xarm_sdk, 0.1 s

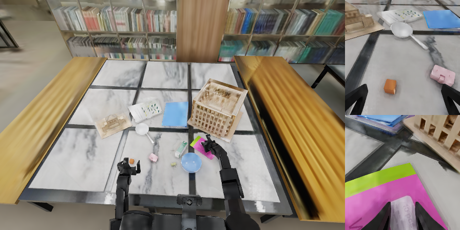R 681 -167 26, 73 44 -53, 51 -86 0, 30. L 432 357 133, 93 -1 -36, 0 -100 2, 99. Camera -107 51 1182, 68 3 -73, 5 -100 0
right.set_servo_cartesian([681.4, -166.9, 25.9, -179.5, -57.9, 30.4])
right.set_gripper_position(254)
left.set_servo_cartesian([432.1, 356.7, 133.2, 177.0, -68.8, 2.7])
left.set_gripper_position(840)

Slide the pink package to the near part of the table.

right.set_servo_cartesian([678.8, -168.0, 12.1, -179.1, -57.5, 30.0])
left.set_servo_cartesian([432.1, 356.6, 133.3, 177.0, -68.9, 2.7])
